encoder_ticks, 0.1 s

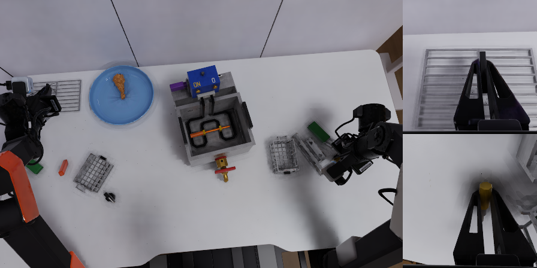R joints -14 109 -66 44 2 -135, 283 -396 12, 0 0 -100, 85 52 0, 10. L joints 15 130 -77 -26 -16 7, 571 443 50, 86 -3 -50, -3 -100 0, 6. Camera 168 20 837, 27 -3 -96, -10 -100 0
1887,3291,1292,2554,2068,506,10,2214,3530,1168,1752,1865,2131,6

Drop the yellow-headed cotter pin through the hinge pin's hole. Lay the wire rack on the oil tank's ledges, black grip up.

1885,3286,1271,2580,2071,504,0,2215,3518,1158,1773,1865,2131,0
